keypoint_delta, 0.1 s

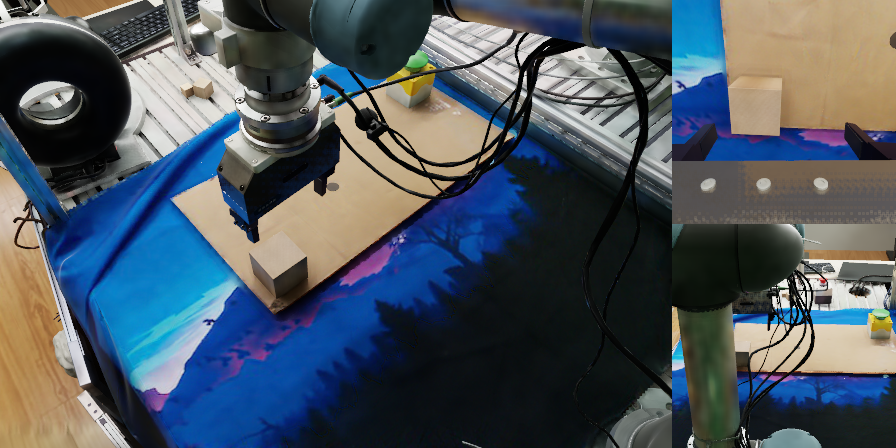R -52 496 401, 1 100 -1, 72 0 69, 110. Camera 629, 2 79 61, 100 -2 0

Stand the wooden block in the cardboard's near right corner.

R484523467495499498501499504
